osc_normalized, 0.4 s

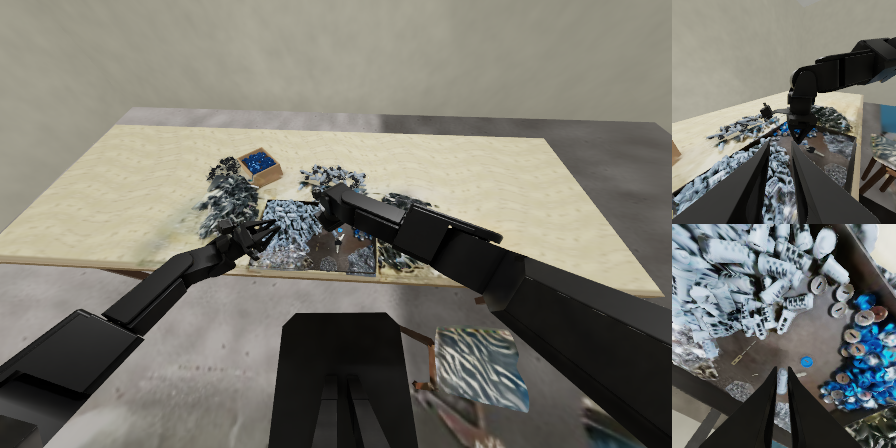R 526 37 46, -2 9 -100, 60 -80 -8, 11. L 471 193 163, 58 -82 1, -82 -58 -1, 23. Base. Camera 216 24 614, 50 0 -87, -1 -100 0

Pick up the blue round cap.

[-0.003, 0.060, -0.104, -0.142, 0.008, 0.087, 1.00, -0.001, 0.000, -0.002, 0.000, 0.000, 0.000, 0.51, 0.000, 0.000, 0.000]
